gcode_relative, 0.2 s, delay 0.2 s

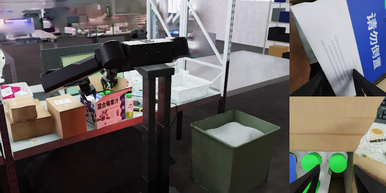R 645 42 210, 32 10 -94, 30 -95 0, 60. L 513 209 191, 19 -34 -92, -5 -94 34, 50. Base. Camera -1258 722 876, 83 -43 -34, -46 -89 0

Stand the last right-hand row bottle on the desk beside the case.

T1 G91 G1 X0.7 Y-2.7 Z-6.8 A-0.1 B0.0 C-0.4 S48.0
T2 G91 G1 X0.0 Y0.0 Z0.0 A0.0 B0.0 C0.0 S49.7
